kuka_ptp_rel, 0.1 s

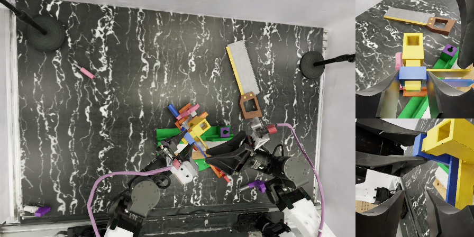R joints 22 93 48 32 -48 49, 323 -18 183, 32 93 -16, 44 -29 -85, 32. L joints -26 86 43 33 25 6, 367 51 175, 62 -77 -17, -78 -63 -2, 34. Camera 458 179 723, -6 -18 -98, 2 -98 18

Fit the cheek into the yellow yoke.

L: PTP_REL {A1 -0.19, A2 0.48, A3 0.46, A4 0.03, A5 -0.18, A6 -0.03}
L: GRIP(0.0)
